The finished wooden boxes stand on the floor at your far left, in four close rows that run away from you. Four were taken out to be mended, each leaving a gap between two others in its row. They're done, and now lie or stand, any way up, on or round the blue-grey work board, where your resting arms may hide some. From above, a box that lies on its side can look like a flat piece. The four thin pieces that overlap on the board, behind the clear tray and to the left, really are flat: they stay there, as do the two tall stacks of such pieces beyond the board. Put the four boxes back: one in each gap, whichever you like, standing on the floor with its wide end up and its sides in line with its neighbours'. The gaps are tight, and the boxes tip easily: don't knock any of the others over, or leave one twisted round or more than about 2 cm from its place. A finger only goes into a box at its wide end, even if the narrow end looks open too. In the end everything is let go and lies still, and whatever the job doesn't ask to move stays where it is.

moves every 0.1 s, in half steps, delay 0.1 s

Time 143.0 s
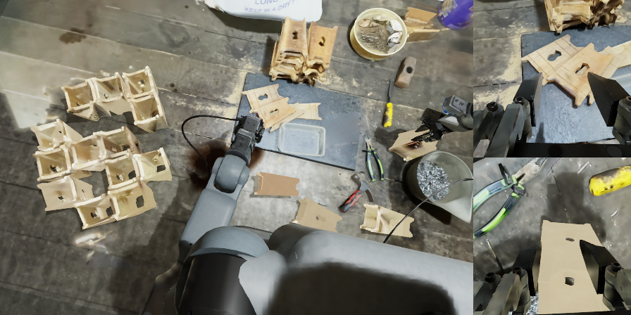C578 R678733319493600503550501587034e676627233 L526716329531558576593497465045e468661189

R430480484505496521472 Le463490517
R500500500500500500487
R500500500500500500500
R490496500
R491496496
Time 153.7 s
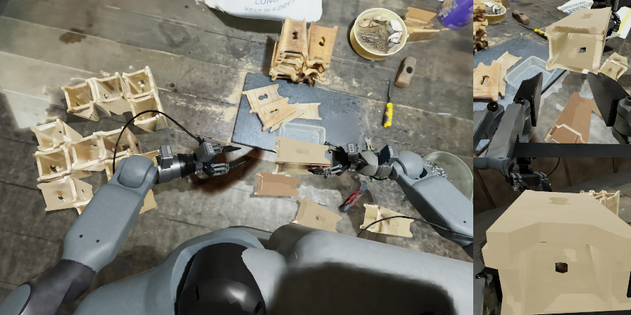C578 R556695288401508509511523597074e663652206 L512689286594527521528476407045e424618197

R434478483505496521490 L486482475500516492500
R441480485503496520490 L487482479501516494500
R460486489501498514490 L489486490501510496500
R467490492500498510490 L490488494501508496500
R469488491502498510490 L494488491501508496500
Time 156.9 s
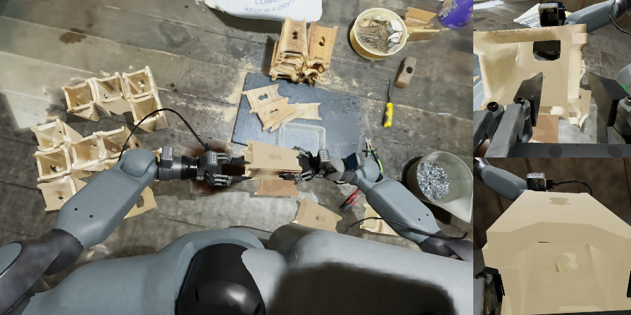C578 R534688282401484505502521598074e648663208 L519684274599517499503476403045e418610213

L530502497500502500460
L526502498500502500460
L514500499500500500467
L506498499500500500487
L502498501500500500494
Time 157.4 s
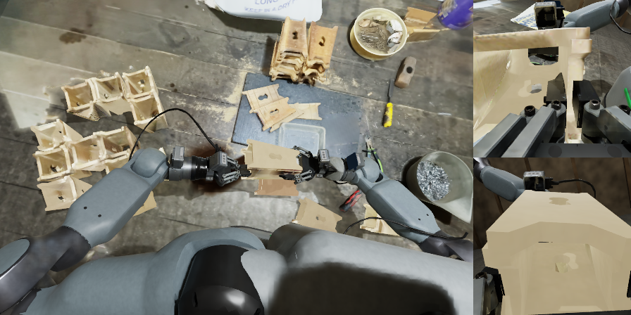C578 R534688283401484505502521598074e648663208 L524684274598517498502476403007e418613214

L502500501500500500494
R500500498500500500529 L502500501500500500494
R500500498500500500529
R512502497500500500525 L487500499500500502494
R526510498500500500509 L475498498499500506494
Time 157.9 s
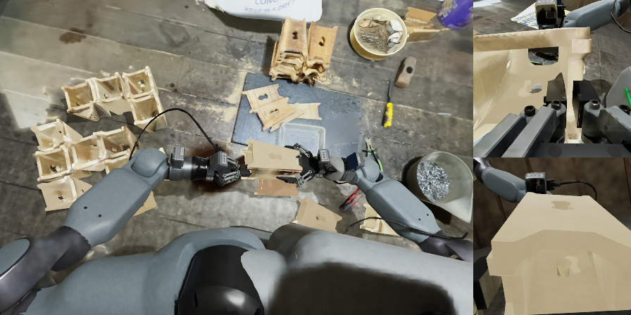C578 R534687282401484505501520598097e648663208 L524685274598518498503476403007e418612213

R551516498 L452500497499498513494
R568520500 L439500496500498516494e493456473
R576522500 L431502496501498520494
R574522499 L429502495501498520494
R571528497500502492500e539472499 L429500495501498520494
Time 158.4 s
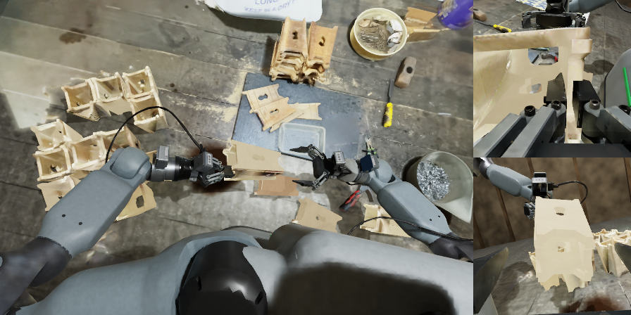C578 R549690281402483504501520598101e654659206 L508686273594533499508476403007e417603207

R569534498499502488500e544468502 L429502495498498519494
R554542495501502479500 L429500497500498518494
R537548493502500475500 L427502497501498520494
R520540491502500475500 L427502497499498521494
R511534495503500477500 L427502497499498521494
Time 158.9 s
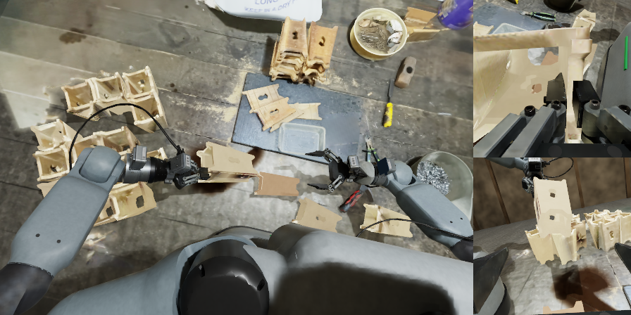C578 R560699280400500505505518598101e662653205 L490687271587550500513477404007e419597198

R507528494503498479500 L425502497501498520494
R505528495502500481500 L425502497501498520494
R505528497502500481500 L425502497501498520494e502466491
R504530493502500481500 L427502497499498521494e499462496
R505528495502500481500 L425504496499498521494
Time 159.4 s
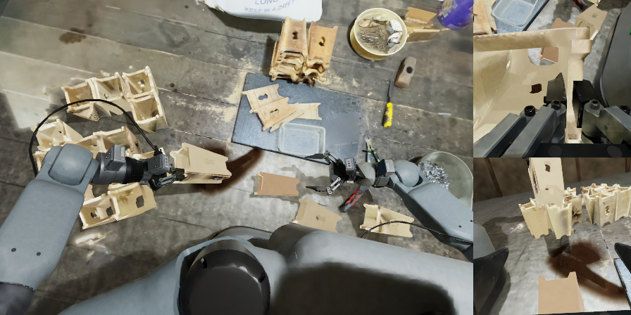C578 R561706278401515504507515599101e665650204 L473688271577563501518480404007e420593193

R505528495502500481500 L427502495500498518494
R505528497502500481500 L424502494499498521494
R505528497502500481500 L425502496499498521494
R507528496504500481500 L427500497501498520494
R507528494504500481500 L425502496499496521494
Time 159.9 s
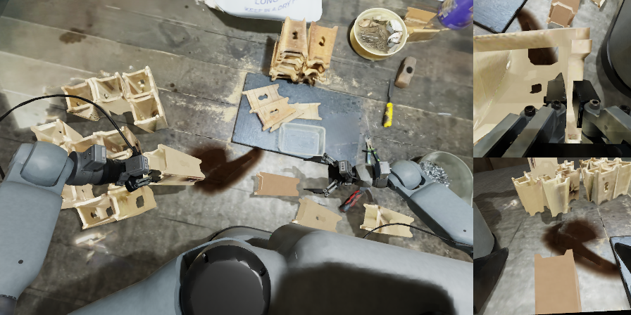C578 R561714277406533505509511599101e668647203 L453689269563578502523484404007e421588190

R507528494501500479500 L425502496498496519494
R505526495502500481500 L425502496498498519494
R505526497504500481500 L424502494499498521494
R505528497502500481500 L427500495501498520494
R505526497502500481500 L427500495501498520494
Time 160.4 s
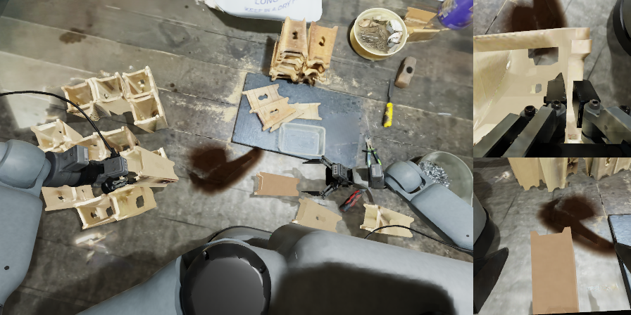C578 R561720275412547505510508599101e670645203 L436690268549587502527487404007e422586189

R507528496504500481500 L425502496501498520494
R507528496504500481500 L425502496499496521494
R507528496502500481500 L425502496499496521494
R507526496502500481500 L425500496501498520494e502508493
R505528497502500481500 L423500496501498520494e502512493
